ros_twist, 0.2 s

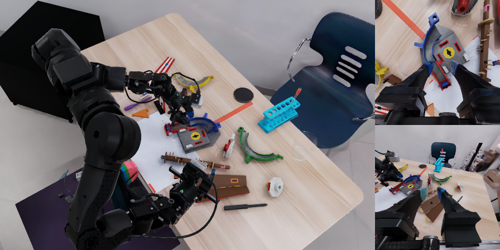R 226 -227 204, 92 30 -26, 31 -95 1, 21. L 330 17 76, 34 -37 -86, -74 -67 0, 34. Camera -98 -572 1094, 33 47 -82, 83 -56 1

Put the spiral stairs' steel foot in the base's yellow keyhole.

right_twist: {linear: {x: 0.000, y: 0.000, z: 0.000}, angular: {x: 0.00, y: 0.00, z: 0.00}}
right_gripper: {position: 0.022}
left_twist: {linear: {x: -0.111, y: -0.085, z: 0.008}, angular: {x: 0.00, y: 0.04, z: 0.13}}
left_gripper: {position: 0.035}
